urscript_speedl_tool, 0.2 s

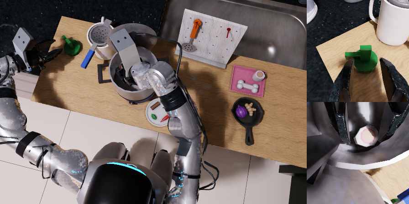R -86 743 300, -39 78 48, -82 -6 -57, 41. L -305 759 375, 70 35 62, 67 -1 -74, 36. Camera 848, 0 97 25, 100 0 0

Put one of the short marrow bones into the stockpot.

speedl(in_tool([-0.024, 0.000, -0.107, 0.03, 0.01, -0.01]), a=5) # right
rq_move(121) # right
speedl(in_tool([0.000, 0.000, 0.000, 0.00, 0.00, 0.00]), a=5) # left
rq_move(136) # left
